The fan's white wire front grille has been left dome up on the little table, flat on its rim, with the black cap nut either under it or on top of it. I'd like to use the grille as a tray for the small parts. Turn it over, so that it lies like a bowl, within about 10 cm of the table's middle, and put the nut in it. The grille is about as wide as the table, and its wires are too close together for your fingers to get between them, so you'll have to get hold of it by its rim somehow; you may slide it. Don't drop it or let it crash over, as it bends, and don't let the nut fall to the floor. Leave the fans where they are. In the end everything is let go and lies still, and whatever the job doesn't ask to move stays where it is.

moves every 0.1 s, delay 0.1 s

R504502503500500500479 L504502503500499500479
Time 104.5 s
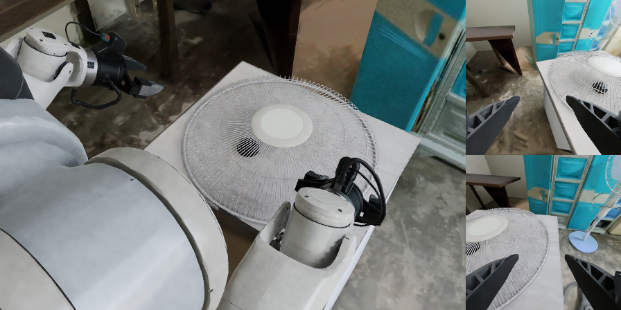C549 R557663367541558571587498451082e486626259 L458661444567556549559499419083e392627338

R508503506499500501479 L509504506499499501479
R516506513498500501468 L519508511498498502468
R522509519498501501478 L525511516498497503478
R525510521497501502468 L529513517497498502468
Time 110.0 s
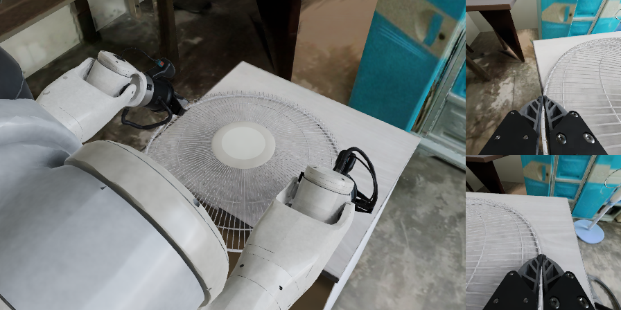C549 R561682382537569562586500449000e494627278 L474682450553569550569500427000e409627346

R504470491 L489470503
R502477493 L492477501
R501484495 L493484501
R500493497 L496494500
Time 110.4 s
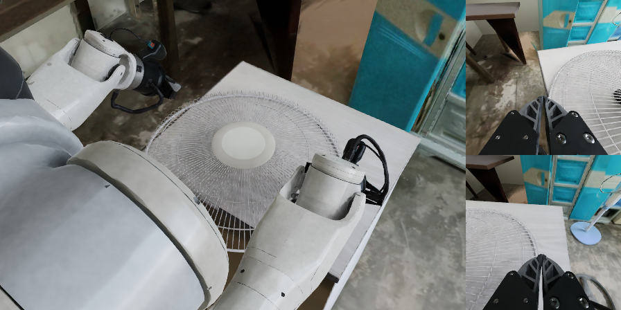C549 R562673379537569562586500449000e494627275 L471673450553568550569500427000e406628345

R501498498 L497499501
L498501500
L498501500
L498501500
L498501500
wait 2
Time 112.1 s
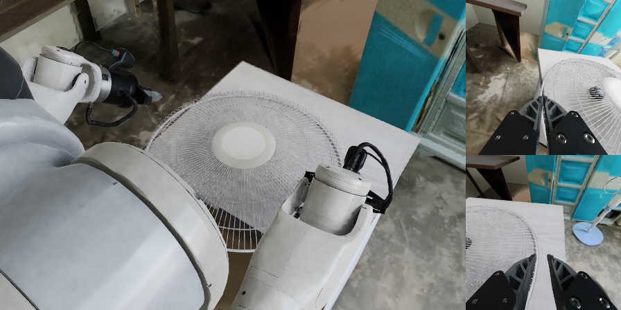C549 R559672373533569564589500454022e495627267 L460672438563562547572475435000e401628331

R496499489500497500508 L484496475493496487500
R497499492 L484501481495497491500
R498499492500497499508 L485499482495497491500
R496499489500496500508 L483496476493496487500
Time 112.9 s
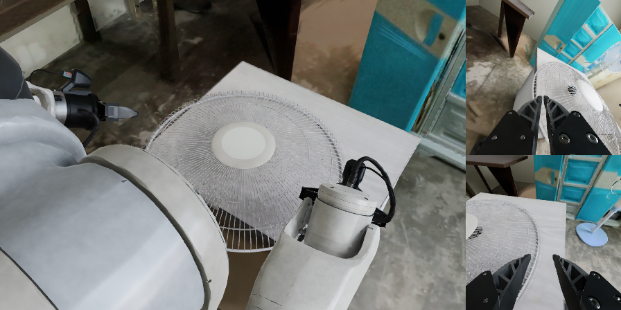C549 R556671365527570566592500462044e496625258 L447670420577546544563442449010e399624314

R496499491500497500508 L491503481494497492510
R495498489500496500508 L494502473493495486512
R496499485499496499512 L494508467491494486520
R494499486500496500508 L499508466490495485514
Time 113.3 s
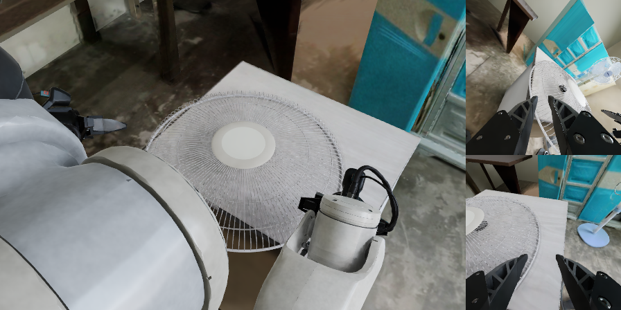C549 R554671360524570567594500466056e496623252 L444671410581537545555427459026e399621307

R495499486500496500512 L502508467491495485520e499490481
R497499492500498500509e504495489 L501507480494497492514e491493488
R499499497500499500505e504497495 L501505492498500498507e489497496
R497499494500498499500 L503503487497498493500
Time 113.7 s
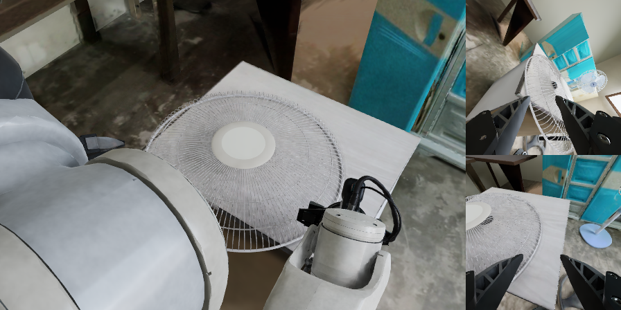C549 R553670356521570568595501470068e497621247 L445672402584529546546417467045e398618301

R497500495500498499508e501497494 L502505485496498494513e495495492
R497500492499498500508 L502508478493497492513
R495499489500496500500 L503506473492496487507
R498500491e501495491 L503507479494497491511e495494492
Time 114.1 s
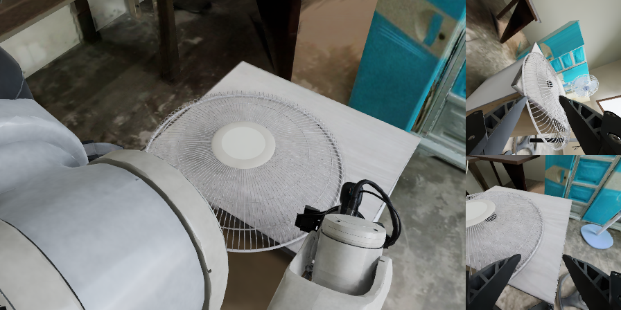C549 R551670353519570569597500474075e498619244 L445674393585520548534409477058e396616298

R498500492 L503507480495497491511e492494493
R497499492500498500500 L505507472493497487506
R497500493 L509514467490496487508
R500500496e503497496 L507509482495497493507e496497496
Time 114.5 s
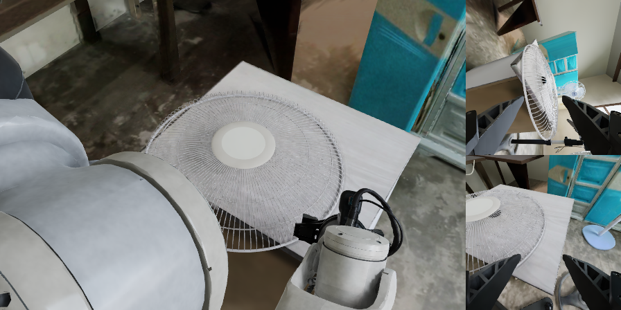C549 R550670350517571569597500476075e498618240 L447677383585511551520403487071e395614295

R499499498500499500500 L509508484495497492500e493498499
L513511481494498491508
L518515480494498492508
L517510487496498494500
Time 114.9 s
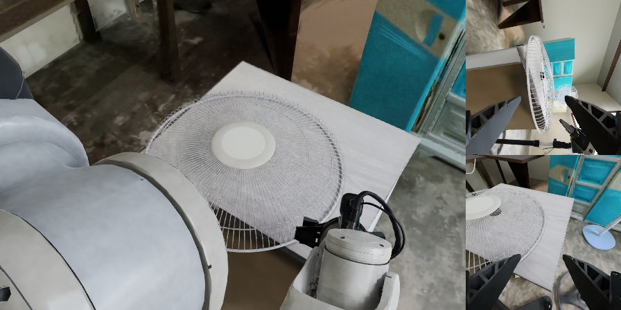C549 R550670349517571569597500477075e498617239 L451681376584505554510401494082e395613295

L511505494498499496500e496502504
L508504496499499497500e493502505
L508507493498500498500
L510507492498500497500
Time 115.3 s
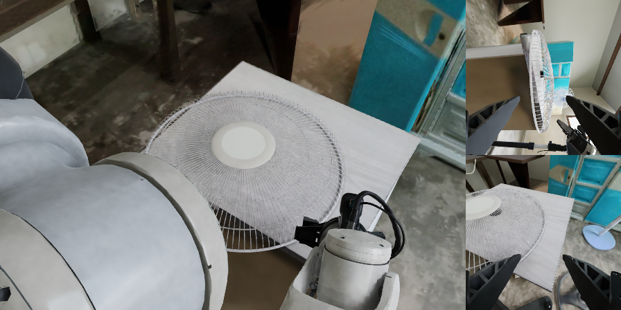C549 R550670349516571569597500477075e498617239 L454683374584503555506400497082e395614296

L509503496499499497500
L508503496498499497500
L506502497e493502504
L507502498e492502505
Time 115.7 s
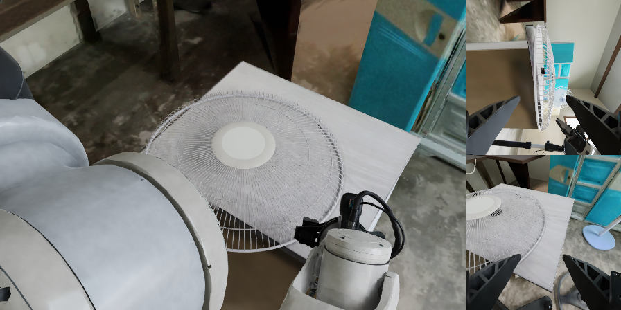C549 R550670349516571569597500477075e498617239 L457684373583501556501400499082e396615297

L506504495499501499500
L506504495499500498500
L504501499
L503500500
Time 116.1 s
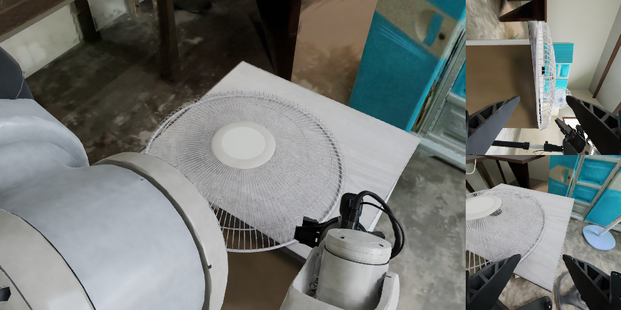C549 R550670349516571569597500477075e498617239 L458686371583500556500400500082e395616298

L502499500
L502499500
L502499500
L502499501
L502500501
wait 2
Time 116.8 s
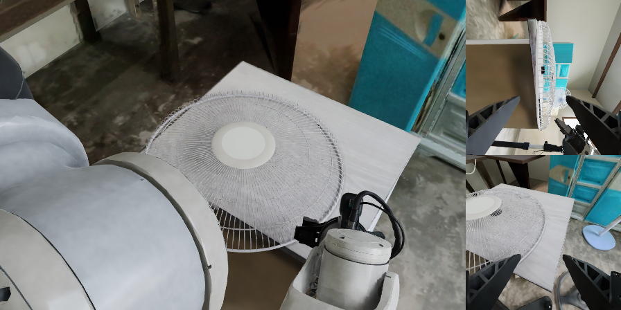C549 R550670349516571569597500477075e498617239 L459686371583500556500400500082e395616299

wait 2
L502500501
L504500503
L509500506
L513500508
L517499510
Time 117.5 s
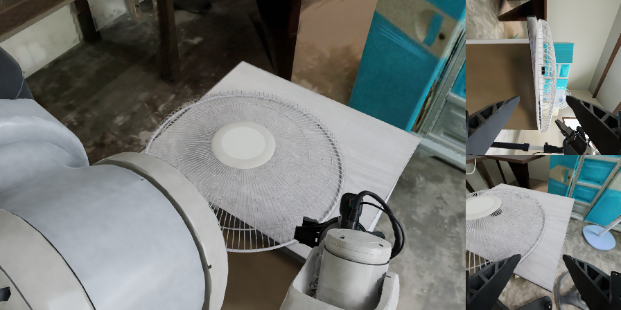C549 R550670349516571569597500477075e498617239 L462686373583500556500400499082e396617300

L519500512e500505508
L520499512e499506510
L519500512
L517500511499501500500
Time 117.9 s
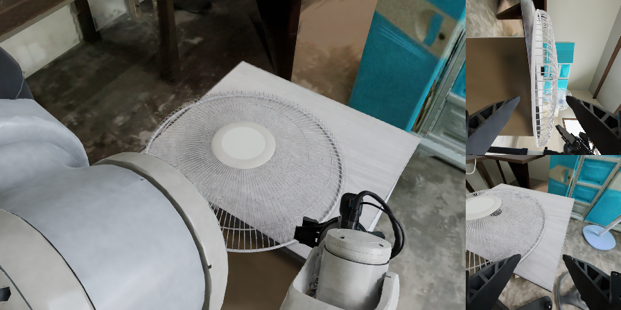C549 R550670349516571569597500477075e498617239 L470686378583500556500400500082e397619303

L515500510
L510499506
L507499504
L503500501500500500487
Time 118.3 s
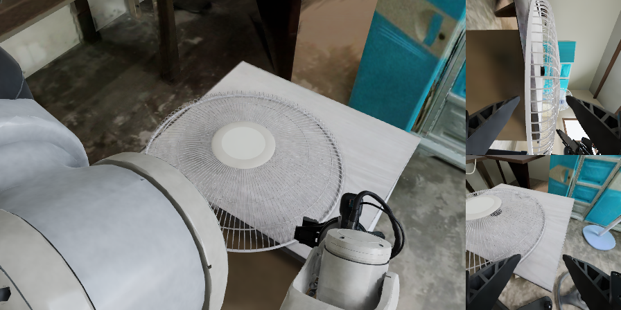C549 R550670349516571569597500477075e498617239 L474686381583500555500400500082e399620305

L502500500500500500487e493501504
L501500499500500500480e492501504
L499501498500501500486
L499501499499500500480
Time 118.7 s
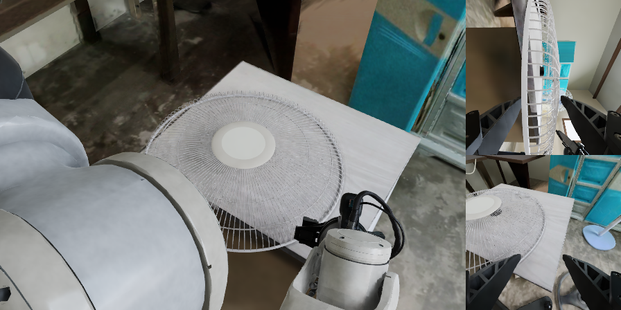C549 R550670349516571569597500477075e498617239 L475685382583499555500400500057e398621306

L499500499499500500486
L500494499500500500484
L500492499500500501489
L501481500500500500487
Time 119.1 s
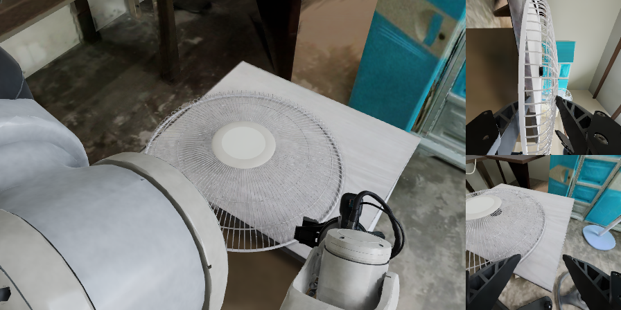C549 R550670349516571569597500477075e498617239 L474683382583500556500400500042e397619304

L502472501500500499487e488490485
L504462503500500499483e486487482
L505456504500500500485
L507451505501500499482
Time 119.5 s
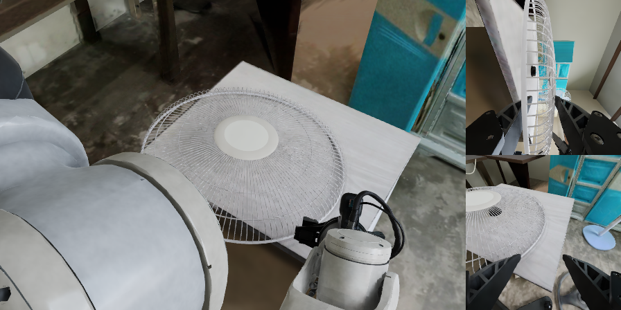C549 R550670349516571569597500477075e498617239 L476671382583502555501400501036e393615297

L508451506501500499484
L510453508501500499481e491490490
L512453509501500499483e489492494
L513454509501500499473
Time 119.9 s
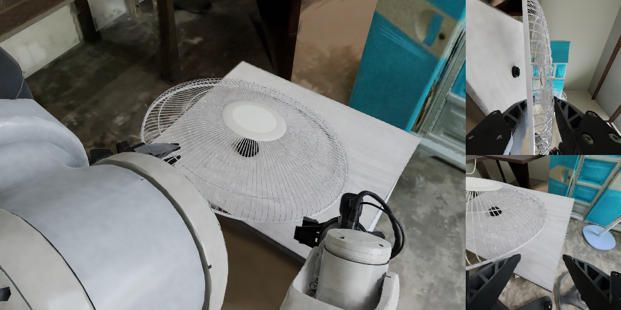C549 R550670349516571569597500477075e498617239 L480652385583501555501400501026e392610292

L514455509501500499475
L517453511501500498476e497500501
L518453512501500498477e495504507
L520455513
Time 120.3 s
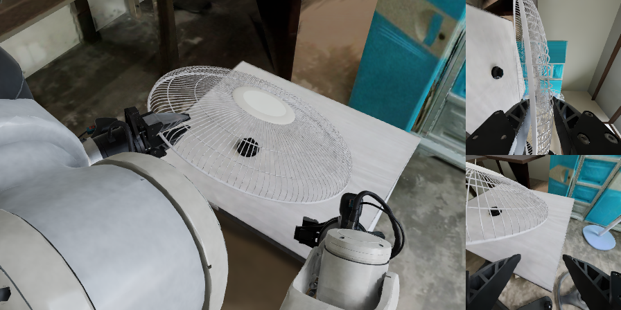C549 R550670349516571569597500477075e498617239 L486637389583503556502400501023e391610291

Re500500500 L512470509e497507509
L513470509e497509512
L519468511499501500480
Re500500500 L515473508500500499480e502510513
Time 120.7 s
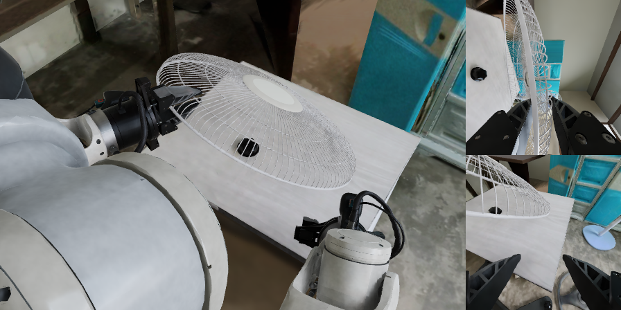C549 R550670349516571569597500477075e498617239 L492625394583503555502400502020e391613295

L515472509500500499481
Re500500500 L510483506e499509515
Re500500500 L505489502e491507514
L512485506499501503490
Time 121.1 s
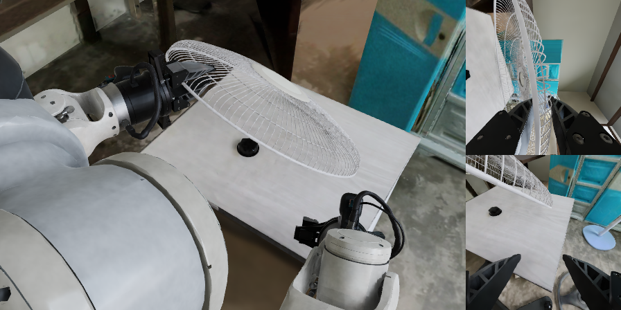C549 R550670349516571569597500477075e498617239 L495619396583503556502400502018e393617301

Re500500500 L512485507499500503490e506510516
L516477510498500502490
Re500500500 L512486506498501502490e508510518
L518480510497501504490
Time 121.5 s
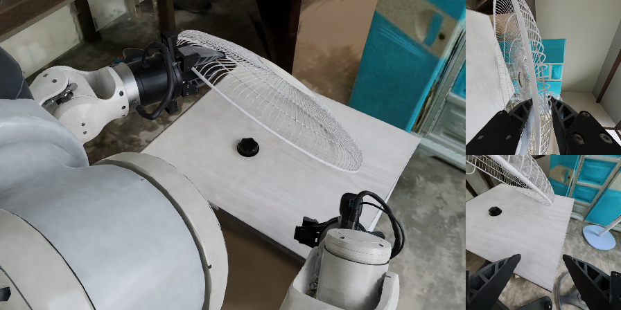C549 R550670349516571569597500477075e498617239 L501612400583508556507400505018e396621307

Re500500500 L513487507497501504490e513511522
Re500500500 L506491502e497506517
L513488507497500504490
Re500500500 L513488507497500504490e517508524
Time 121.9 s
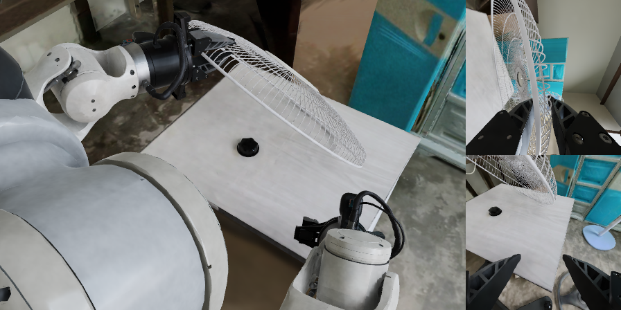C549 R550670349516571569597500477075e498617239 L506608403582517555513401510018e401625316

L519483511497501505490
Re500500500 L514490507498501504490e518506526
L520486511496500505490
L519488510496501506490
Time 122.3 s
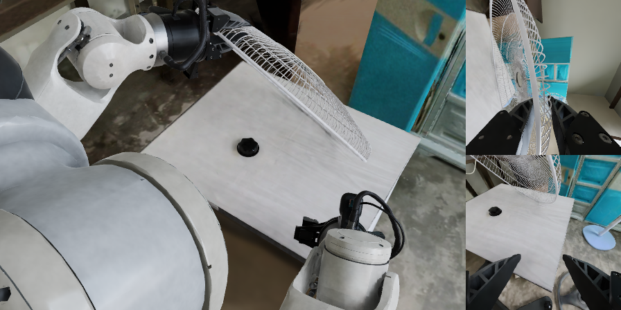C549 R550670349516571569597500477075e498617239 L512603408580524554520403514017e411627326

L516489508497501504490
L511494505498501503490
L510495504498501502490e510499518
L508496503498501502490e506499517
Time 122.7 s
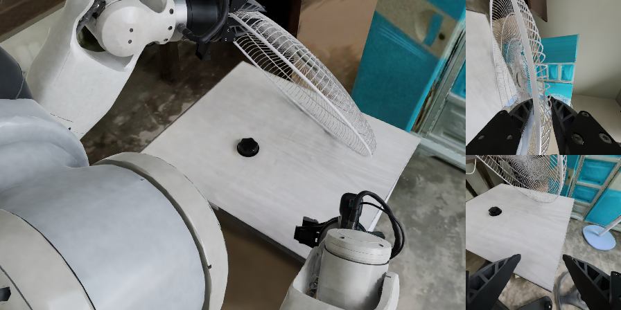C549 R550670349516571569597500477075e498617239 L517599411579530553524405517017e421626334

L506498501
L506498501499500502490
L506498501
L506498502499501502490
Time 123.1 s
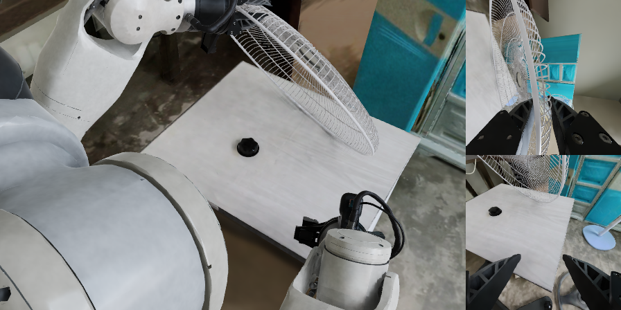C549 R550670349516571569597500477075e498617239 L519598412578532553527405519017e423626339

L505498501e503499513
L503499500e499500510
L502500499
L501501498
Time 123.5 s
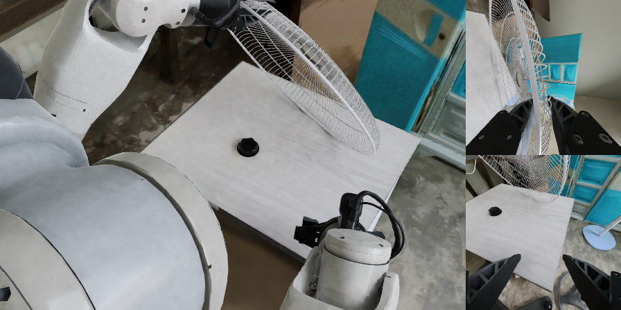C549 R550670349516571569597500477075e498617239 L520597413578534553528406519017e424625342

L501501498
L501501498
L501501498
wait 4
R495501504
R491501508
R482501517499499501500
R476501523498498500500
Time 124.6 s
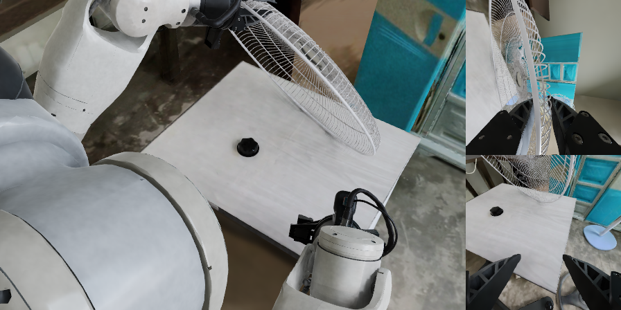C549 R547671352516572568597500477075e497618242 L520597413578534552528406519017e424625342

R473500527
R473500527499498501500
R475500524
R477501524499498500500
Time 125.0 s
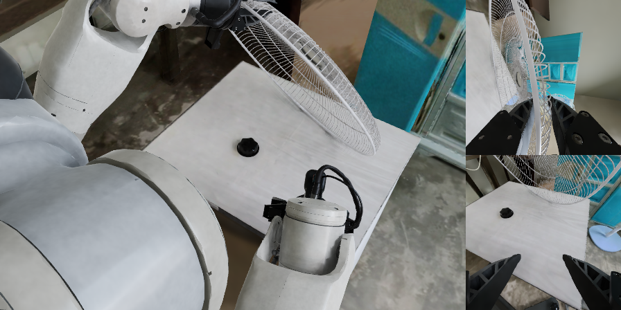C549 R536671362514573567598500480075e495622248 L520597413578534552528406519017e424625342

R475503525
R477502524
R478503525499499501500
R480505528498498500500
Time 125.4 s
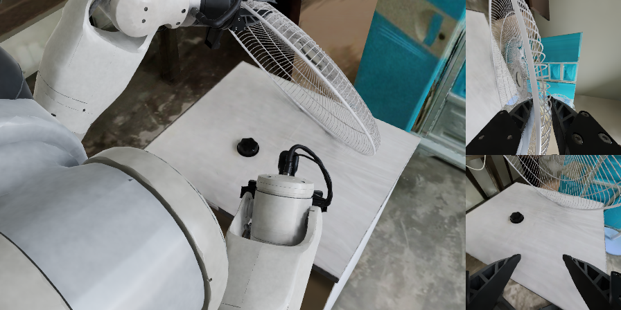C549 R526672372512574566598500481075e493625256 L520597413578534552528406519017e424625342

R482504527
R484506528499499500500
R486508530498499501500
R488506530
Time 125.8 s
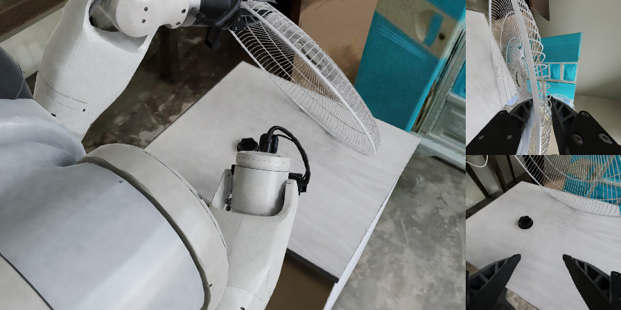C549 R519675384511575565599500483075e491627267 L520597413578534552528406519017e424625342

R489507530
R489508531499499500500
R490507529
R495504518
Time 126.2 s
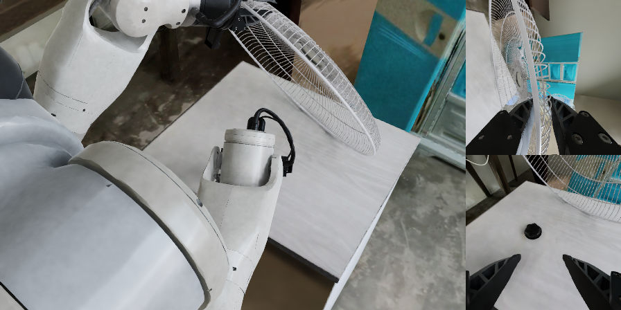C549 R515678396510576564599500484075e490627278 L520597413578534552528406519017e424625342

R495504514499499500500
R496504514
R495503515
R496503512
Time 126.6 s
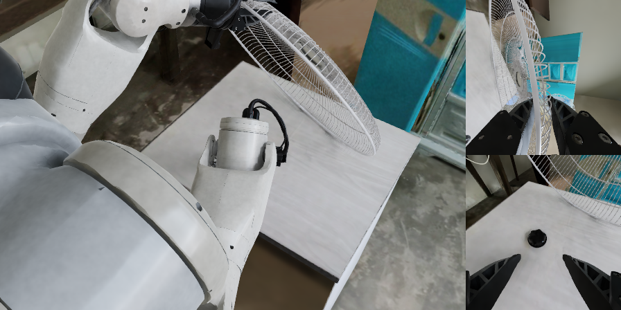C549 R513679401509576564599501485075e490627284 L520597413578534552528406519017e424625342

R497502510
R498501508
R498502507
R498502507
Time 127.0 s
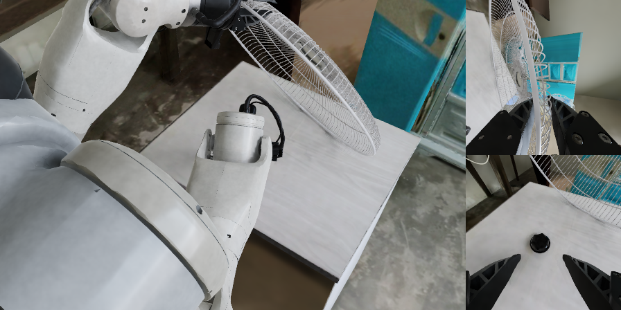C549 R512680404509576564599501485075e489626288 L520597413578534552528406519017e424625342

R498502507499499500500
R498501507
R499500504
hold
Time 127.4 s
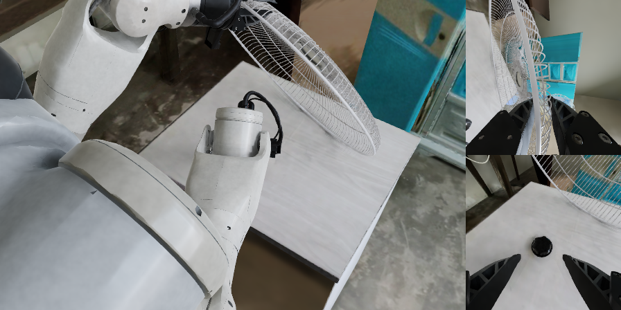C549 R511680407509577564599501486075e490626290 L520597413579534552528406519017e424625342

hold
hold
R500503502
R500504503
R501507506
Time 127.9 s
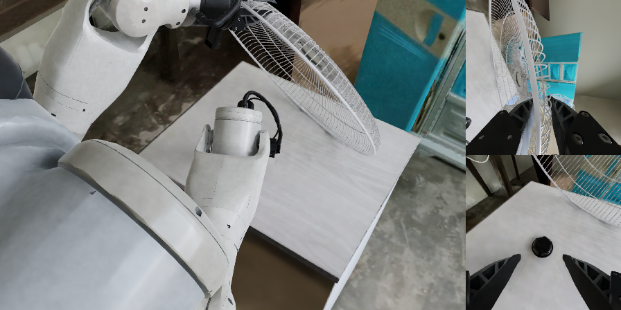C549 R511681407509577563599501486075e490626291 L520597413579534552528406519017e424625342

R502510509
R502513511
R503515512
R503514511500501499500
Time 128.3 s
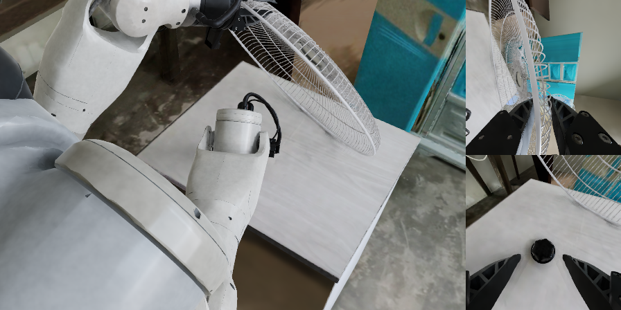C549 R511686412509577564599500486075e490624295 L520597413579534552528406519017e424625342

R503512510
R501508507
R502505504
R501502502500500500460
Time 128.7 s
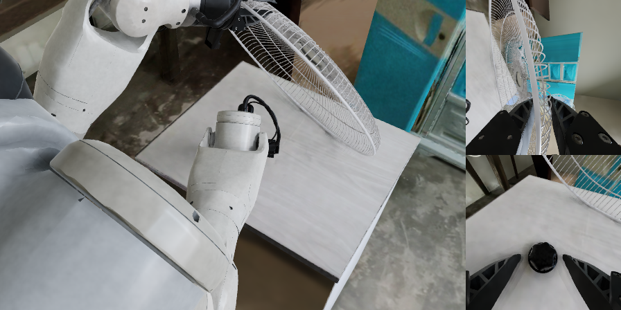C549 R512690415510576564599500486075e490623299 L520597413579534552528406519017e424625342

R501502500499500500460
R501502499499500500460
R501502499500500500460
R501502499500500500460
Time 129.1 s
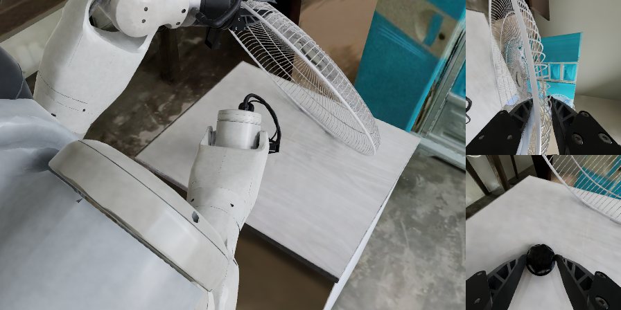C549 R512690415510577564599500486049e491623300 L520597413579534552528406519017e424625342

R500502498500500500460
R500502498
R500502499
R500502499
R500501499
R500498497
R500495495
R500486494
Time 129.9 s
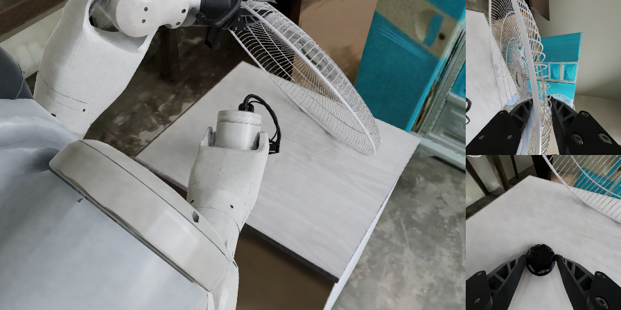C549 R512689414509577563599500486049e490623298 L520597413579534552528406519017e424625342

R499477494
R498473494
R497475493
R498481495
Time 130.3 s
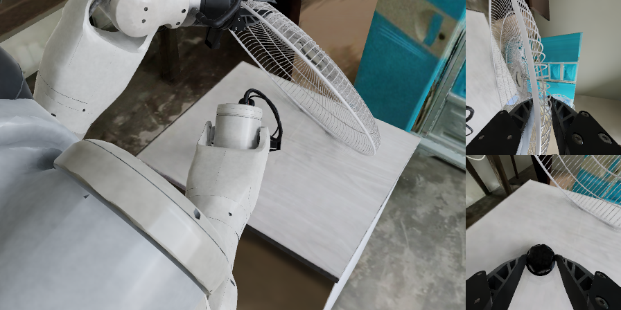C549 R512681410510577563599500485049e490625294 L520597413579534552528406519017e424625342

R499486498
R499492500
R499495502
R499497501
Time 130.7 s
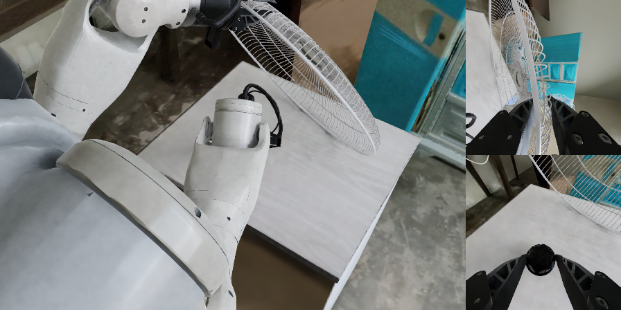C549 R512678409509577563599500486049e490625292 L520597413579534552528406519017e424625342

R500497502
R500497502
R500497502
R500497502
R500497501
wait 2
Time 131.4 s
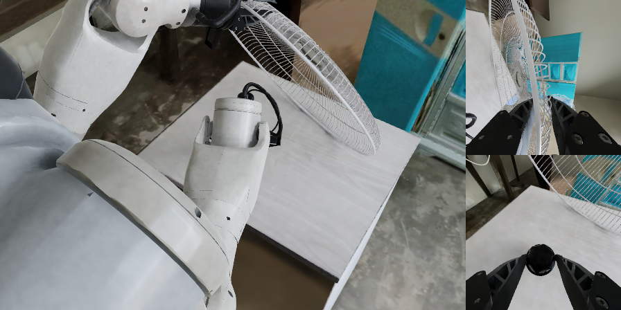C549 R511677409510576564599500486049e490625292 L520597413579534552528406519017e424625342

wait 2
R502499494
R504498489
R507496478
R510494470
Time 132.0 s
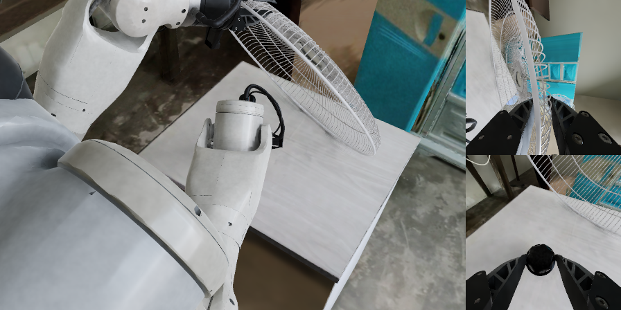C549 R513676405509577564599499486049e491626288 L520597413579534552528406519017e424625342

R507496479
R507496479
R508493472
R512494467
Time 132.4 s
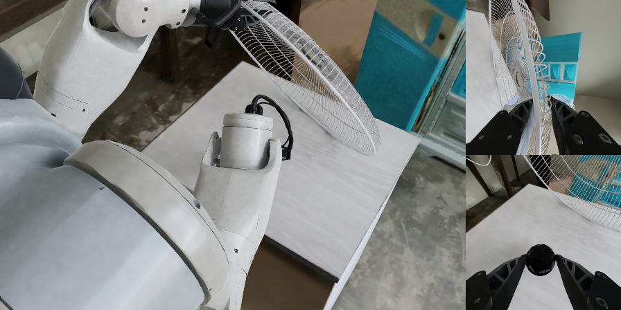C549 R517674394510577564599499486049e492627278 L520597413579534552528406519017e424625342

R511493468
R512493467 Le497500505
R512494469 Le497500505
R514495470500501500490
